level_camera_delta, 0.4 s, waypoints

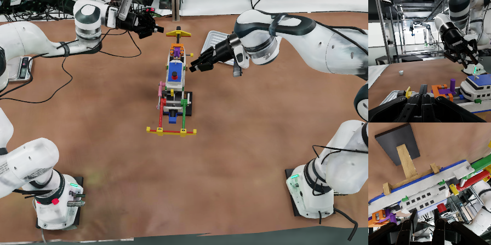R 40 903 675, -82 57 -8, -17 -37 -91, 33. L -94 896 857, 97 15 -18, -19 3 -98, 0. Camera 1221, 0 90 43, 100 0 0

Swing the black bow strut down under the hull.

R520519531472512514501 L524535515494484484501
